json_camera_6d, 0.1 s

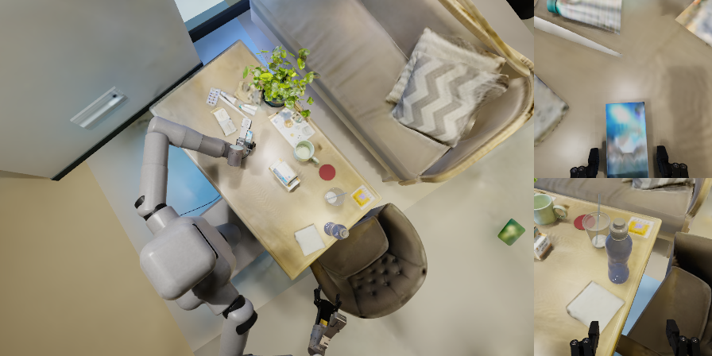R 242 451 1012, 36 -64 68, 89 46 -4, 70. L -107 -190 1368, 13 -37 92, 97 25 -3, 62. Camera 1366, 1 -13 -99
{"right": {"position": [0.242, 0.451, 1.012], "rotation": [0.283, -0.622, -0.730, 0.889, 0.456, -0.044], "gripper": 0.070}, "left": {"position": [-0.107, -0.190, 1.368], "rotation": [0.218, -0.895, -0.389, 0.968, 0.249, -0.032], "gripper": 0.062}}

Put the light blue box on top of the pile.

{"right": {"position": [0.242, 0.451, 1.012], "rotation": [0.283, -0.622, -0.730, 0.889, 0.456, -0.044], "gripper": 0.070}, "left": {"position": [-0.108, -0.189, 1.372], "rotation": [0.222, -0.895, -0.386, 0.968, 0.250, -0.024], "gripper": 0.056}}
